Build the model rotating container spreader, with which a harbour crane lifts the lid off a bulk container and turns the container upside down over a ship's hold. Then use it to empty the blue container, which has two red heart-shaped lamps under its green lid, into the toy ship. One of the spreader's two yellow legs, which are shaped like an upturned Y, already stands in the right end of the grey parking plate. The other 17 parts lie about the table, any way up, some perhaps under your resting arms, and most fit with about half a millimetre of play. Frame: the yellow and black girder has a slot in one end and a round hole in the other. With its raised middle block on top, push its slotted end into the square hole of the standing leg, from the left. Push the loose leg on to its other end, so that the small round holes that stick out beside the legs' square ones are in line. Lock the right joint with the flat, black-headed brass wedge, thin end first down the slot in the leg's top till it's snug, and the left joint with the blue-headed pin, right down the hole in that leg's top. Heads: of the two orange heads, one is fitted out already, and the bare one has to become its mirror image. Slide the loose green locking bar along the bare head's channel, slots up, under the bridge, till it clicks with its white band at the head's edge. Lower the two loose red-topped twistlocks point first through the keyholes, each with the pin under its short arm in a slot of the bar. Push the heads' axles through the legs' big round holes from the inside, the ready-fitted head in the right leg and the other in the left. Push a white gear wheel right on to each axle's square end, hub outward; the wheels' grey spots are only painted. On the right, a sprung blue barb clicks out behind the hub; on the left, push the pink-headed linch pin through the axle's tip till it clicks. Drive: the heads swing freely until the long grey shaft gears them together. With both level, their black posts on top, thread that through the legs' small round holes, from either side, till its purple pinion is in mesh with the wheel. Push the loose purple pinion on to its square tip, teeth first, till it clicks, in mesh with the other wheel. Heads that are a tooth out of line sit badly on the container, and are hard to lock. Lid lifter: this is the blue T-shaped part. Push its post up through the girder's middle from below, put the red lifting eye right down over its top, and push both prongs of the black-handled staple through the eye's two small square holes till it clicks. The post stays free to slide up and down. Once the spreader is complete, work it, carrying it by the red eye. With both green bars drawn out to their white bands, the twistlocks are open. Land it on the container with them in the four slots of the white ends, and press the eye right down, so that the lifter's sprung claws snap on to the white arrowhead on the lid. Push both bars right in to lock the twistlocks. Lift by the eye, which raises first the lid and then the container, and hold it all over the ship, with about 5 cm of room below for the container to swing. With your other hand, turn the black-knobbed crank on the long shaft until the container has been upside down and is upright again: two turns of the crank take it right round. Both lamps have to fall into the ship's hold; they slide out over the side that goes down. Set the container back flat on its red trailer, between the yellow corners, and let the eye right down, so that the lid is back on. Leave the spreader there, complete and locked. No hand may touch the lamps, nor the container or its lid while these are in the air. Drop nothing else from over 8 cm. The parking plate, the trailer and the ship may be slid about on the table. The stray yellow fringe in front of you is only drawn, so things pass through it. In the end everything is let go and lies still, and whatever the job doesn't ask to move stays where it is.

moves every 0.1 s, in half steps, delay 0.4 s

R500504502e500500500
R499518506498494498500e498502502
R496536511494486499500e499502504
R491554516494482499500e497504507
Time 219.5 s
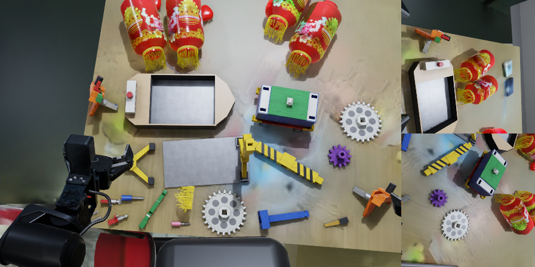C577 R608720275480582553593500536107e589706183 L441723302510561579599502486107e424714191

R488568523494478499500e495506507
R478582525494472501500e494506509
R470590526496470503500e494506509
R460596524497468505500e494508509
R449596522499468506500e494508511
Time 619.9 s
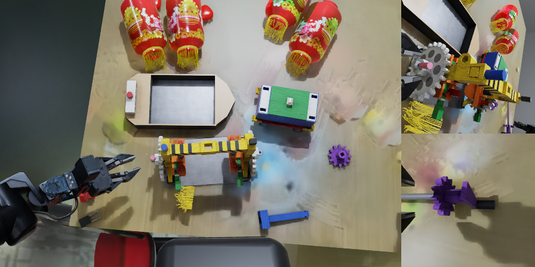C577 R647765287536592515407537493033e627670217 L453754292578550538543501410026e372667225

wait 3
R507510503
R509522504
R505528505
R505528507
R506528509
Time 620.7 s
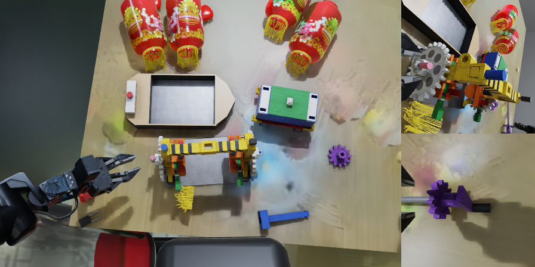C577 R649765286536592514408538493033e627670216 L453754292578550538543501410026e372667225

R506526509
R505526507
R507526507
R505520505
R505520505
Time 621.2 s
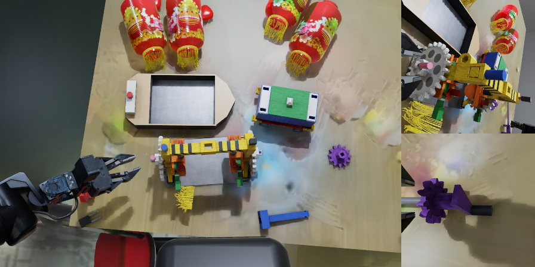C577 R651772287536592514408538493033e625674218 L453754292578550538543501410026e372667225

R507524507
R503520506
R501512504
R501508506
R501510504
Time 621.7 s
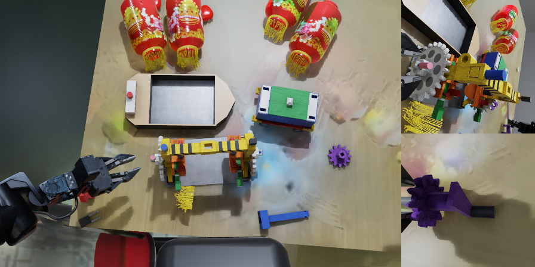C577 R654778288536592514408538493033e623678220 L453754292578550538543501410026e372667225

R501510504
R500506502502500500467
R498502502502500500467
R498502498500500500479
R498500500500500500489
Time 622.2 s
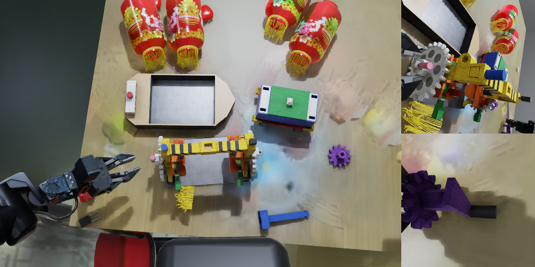C577 R655780289536592514408538493033e622680222 L453754292578550538543501410026e372667225

R498500500500500500489
R498500498500500500489
R498490498
R498480500
R502472502
R502470502
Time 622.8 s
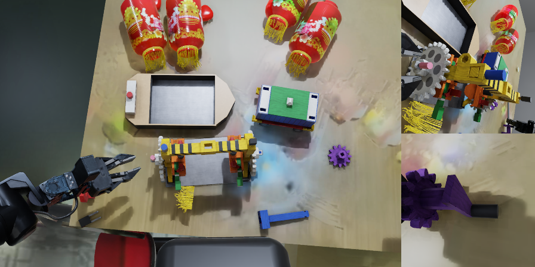C577 R655781289537592515408538493012e622680222 L453754292578550538543501410026e372667225

R504468499
R502476500
R502476500
R500472500
R504466501
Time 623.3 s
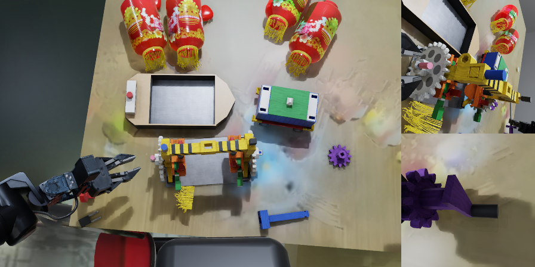C577 R654776289536592515408537493012e623677220 L453754292578550538543501410026e372667225

R504476501
R502488500
hold
hold
hold
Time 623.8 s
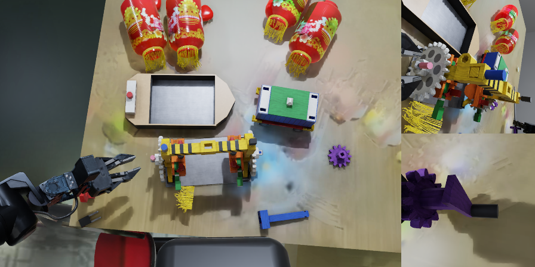C577 R655770289536592515408538493012e625673219 L453754292578550538543501410026e372667225

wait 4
R492492502501500504490 L502488502498500498516
R484484503503500506490 L505478503497500494516
R483478505503498506490 L508470509498500492510
R482480503503498504490 L508472509499502494500
R490488502 L505482507
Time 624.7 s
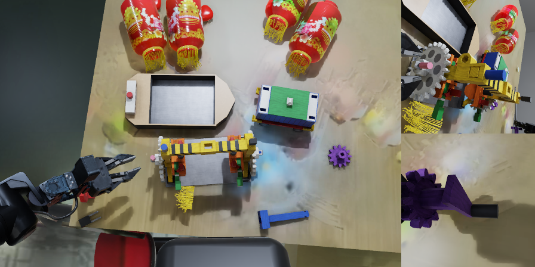C577 R655769289537592515408538493012e626672219 L453754292578550538543501410026e372667225

L501492506
L498496502
L498496502
hold
hold
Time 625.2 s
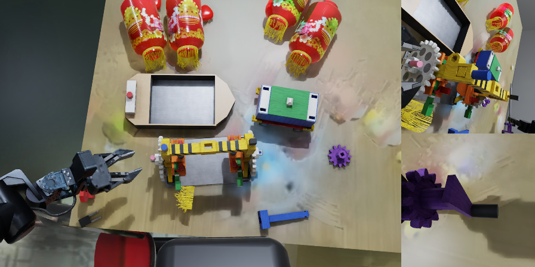C577 R651764290533593517406534493012e627669218 L454749293580548536542497409041e372665224

hold
L516460511493500487500
L532422518485502474500
L538412525484502470500
L536420526484502470500
L535430524484504470500
L539432525486504468500
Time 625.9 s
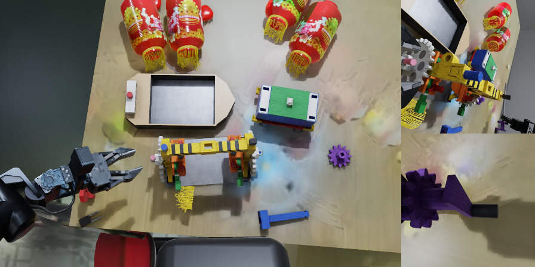C577 R651765290533593517406534493012e627669218 L456744293583544534542490410041e371664225

L539440525486504468500
L537444523484504470500
L537450523482502471500
L537452523484502470500
L539458523484504470500
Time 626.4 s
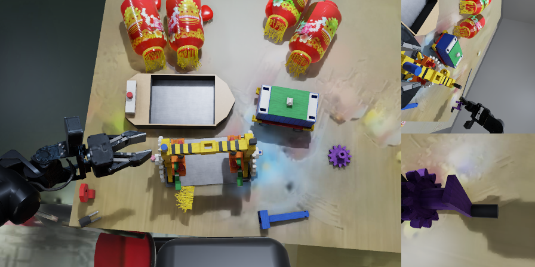C577 R651765290533593517406534493012e627669218 L466725299594523526533465412041e372664228

L537462523484504469500
L537470523484504470500e526542519
L532480520485504474500
L523488514488502482500
L520496510491500483500
